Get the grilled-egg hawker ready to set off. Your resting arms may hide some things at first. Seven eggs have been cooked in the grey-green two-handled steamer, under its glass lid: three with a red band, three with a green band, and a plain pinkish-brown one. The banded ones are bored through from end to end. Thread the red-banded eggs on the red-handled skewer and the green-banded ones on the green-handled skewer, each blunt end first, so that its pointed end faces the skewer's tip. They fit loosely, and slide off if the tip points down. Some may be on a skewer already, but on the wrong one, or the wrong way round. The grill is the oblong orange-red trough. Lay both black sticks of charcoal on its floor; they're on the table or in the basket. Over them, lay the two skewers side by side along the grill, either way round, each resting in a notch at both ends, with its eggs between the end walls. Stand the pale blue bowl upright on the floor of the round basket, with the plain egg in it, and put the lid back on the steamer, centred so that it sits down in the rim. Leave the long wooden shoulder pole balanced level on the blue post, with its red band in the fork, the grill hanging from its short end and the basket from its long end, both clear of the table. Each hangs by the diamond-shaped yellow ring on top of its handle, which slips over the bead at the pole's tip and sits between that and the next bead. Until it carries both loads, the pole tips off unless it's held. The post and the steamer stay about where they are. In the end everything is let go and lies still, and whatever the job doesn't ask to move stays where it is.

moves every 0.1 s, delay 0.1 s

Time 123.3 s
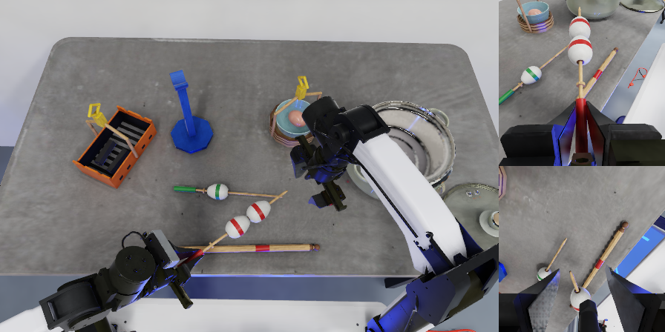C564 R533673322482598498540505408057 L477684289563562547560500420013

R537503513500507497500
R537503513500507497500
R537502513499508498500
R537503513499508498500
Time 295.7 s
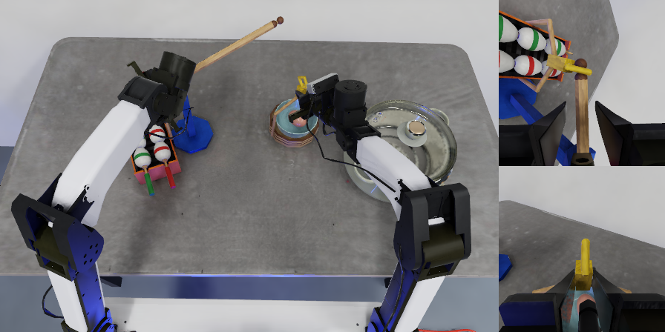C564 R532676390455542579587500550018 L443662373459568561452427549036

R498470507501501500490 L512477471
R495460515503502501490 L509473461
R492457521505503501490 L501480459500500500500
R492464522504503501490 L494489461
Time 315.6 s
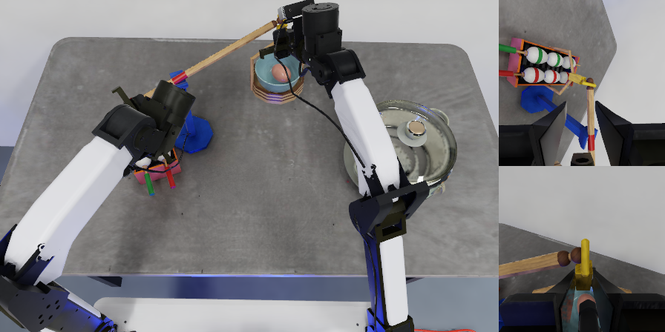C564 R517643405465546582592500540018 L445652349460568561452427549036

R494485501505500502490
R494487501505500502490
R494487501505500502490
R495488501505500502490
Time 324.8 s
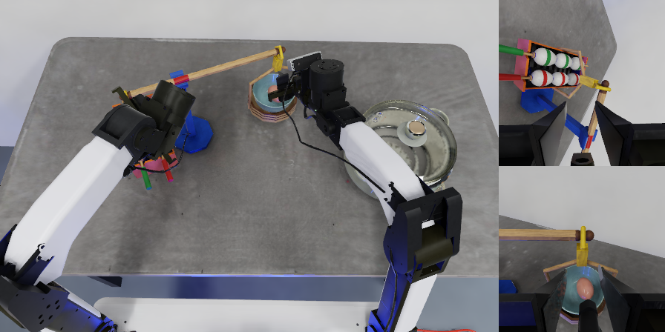C564 R524661391464540584592500539039 L445652349460568561452427549036

R508498478
R506499482
R505499485
R503499489
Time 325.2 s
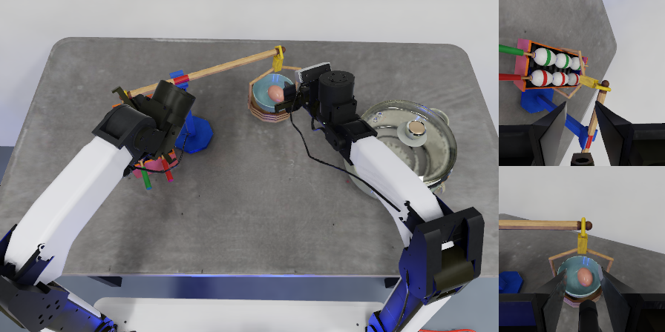C564 R526660384464541584592500539039 L445652349460568561452427549036

R503499491
R502500491
R502500491
R502499492
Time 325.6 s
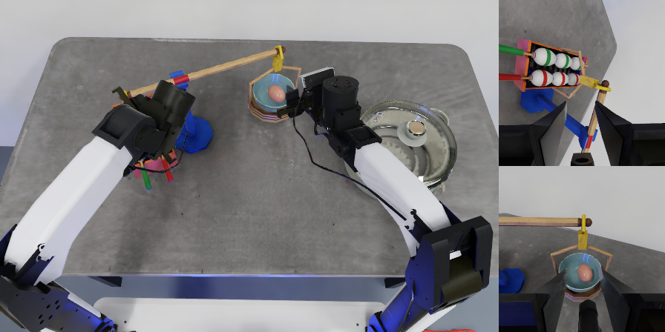C564 R527660381464540584592500539039 L445652349460568561452427549036

R502499491
R502500492
R501500495
R500500497
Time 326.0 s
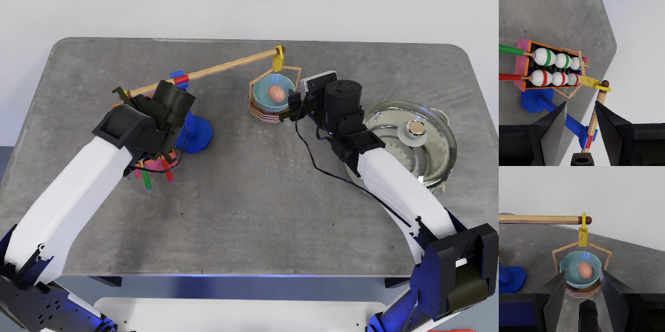C564 R528659379464540584592500539039 L445652349460568561452427549036

R500501498
R500501498
R500501498
R500501498
R500501498
R500501498
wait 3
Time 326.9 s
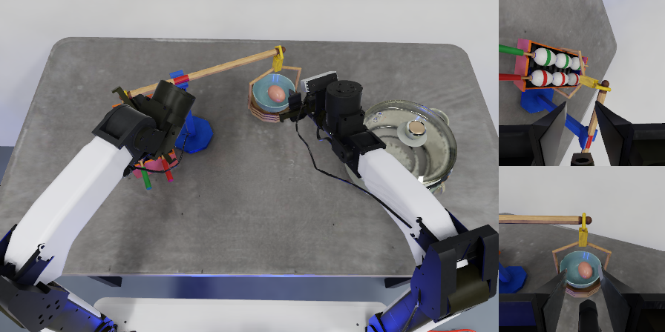C564 R528659379464540584592500539039 L445652349460568561452427549036

hold
hold
hold
hold
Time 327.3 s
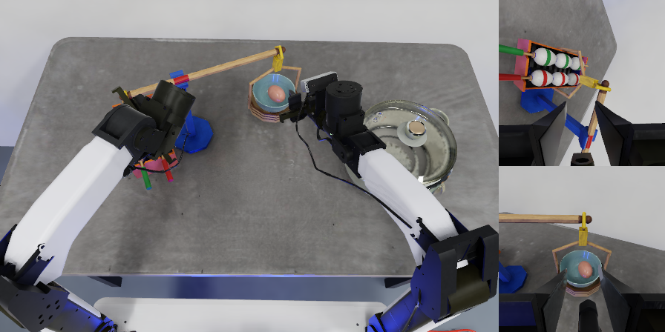C564 R528659378464541584592500539039 L445652349460568561452427549036

hold
hold
hold
hold
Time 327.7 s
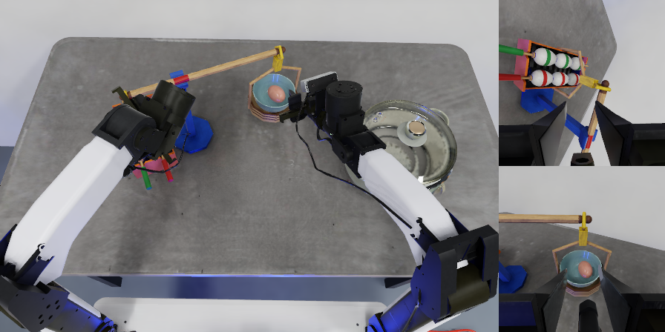C564 R528659378464541584592500539039 L445652349460568561452427549036

hold
hold
hold
hold
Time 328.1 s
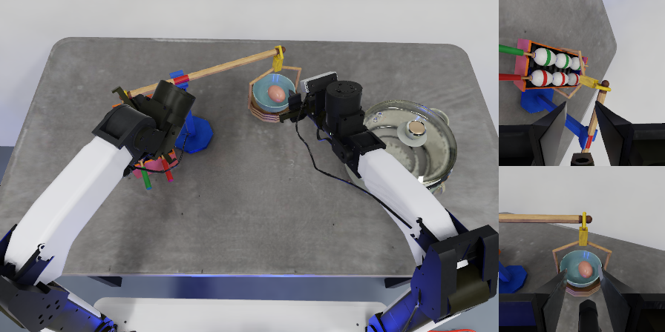C564 R528659378464541584592500539039 L445652349460568561452427549036

done
